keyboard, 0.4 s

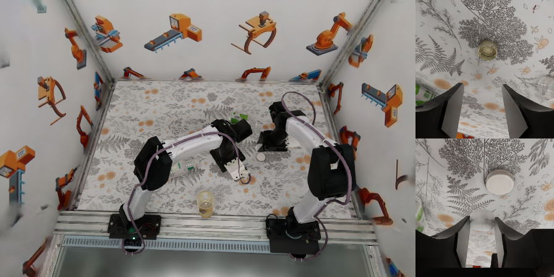R 221 873 449, -6 99 8, -1 8 -100, 32. L 59 865 406, 14 99 0, -86 12 -49, 52. Camera 942, -1 87 49, 100 1 0

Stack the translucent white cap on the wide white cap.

R> a1 f13 s3 k1 x5 L> d9 f14 s1 e2 j1
